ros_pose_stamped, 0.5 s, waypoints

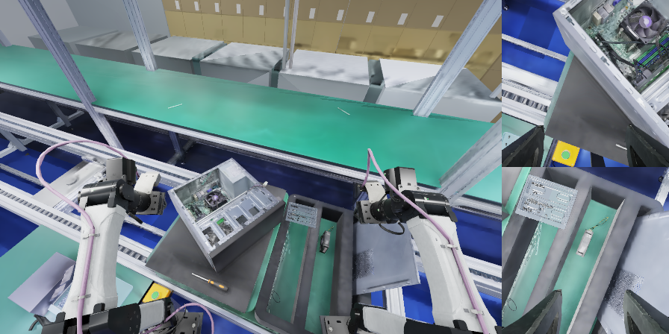R 277 -332 294, 45 1 -89, 4 -100 1, 41. L 283 361 314, 49 1 -87, 1 -100 0, 56. Camera -87 37 872, 70 1 -71, 2 -100 0
right_pose: {position: {x: 0.2771, y: -0.3315, z: 0.2937}, orientation: {x: 0.972, y: 0.023, z: 0.234, w: 0.000}}
right_gripper: {position: 0.0410}
left_pose: {position: {x: 0.2825, y: 0.3609, z: 0.3135}, orientation: {x: -0.968, y: -0.004, z: -0.251, w: 0.002}}
left_gripper: {position: 0.0561}

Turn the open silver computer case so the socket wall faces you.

right_pose: {position: {x: 0.2553, y: -0.2132, z: 0.2625}, orientation: {x: 0.962, y: 0.037, z: 0.271, w: -0.005}}
right_gripper: {position: 0.0000}
left_pose: {position: {x: 0.3452, y: 0.3528, z: 0.2917}, orientation: {x: -0.958, y: 0.100, z: -0.267, w: -0.039}}
left_gripper: {position: 0.0547}
